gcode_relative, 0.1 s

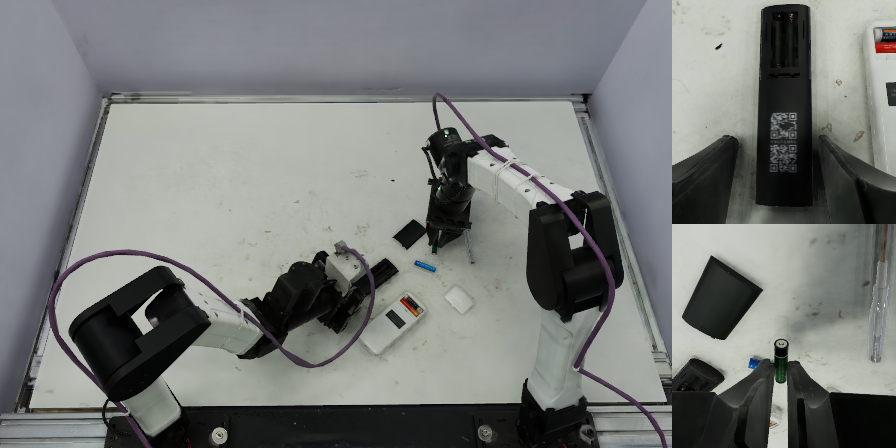R 355 -174 45, 12 5 -99, -20 -98 -7, 8. L 250 5 20, 56 -67 -50, -77 -64 -1, 62. Camera -153 26 947, 51 0 -86, -1 -100 0

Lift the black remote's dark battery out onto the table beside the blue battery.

T1 G91 G1 X0.2 Y-1.4 Z-2.8 A-0.1 B0.2 C0.4 S0.0
T2 G91 G1 X-1.3 Y1.0 Z10.7 A0.0 B-0.1 C0.2 S61.9
